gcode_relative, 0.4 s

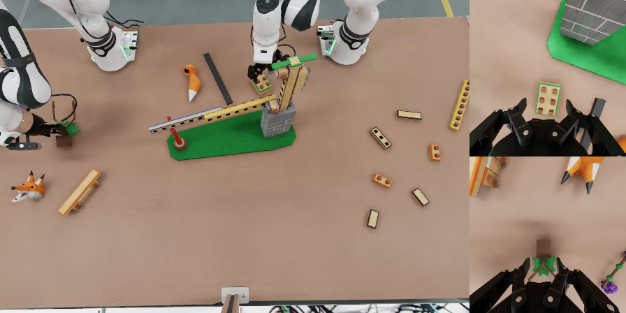R 400 -667 77, -20 1 -98, 3 -100 -1, 62. L 164 147 76, 3 5 -100, 56 -83 -2, 90. Camera 867 30 1046, -34 -1 -94, 2 100 -2

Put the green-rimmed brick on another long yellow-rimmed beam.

T2 G91 G1 X-0.5 Y-0.1 Z-9.7 A0.1 B0.0 C-0.2 S89.2
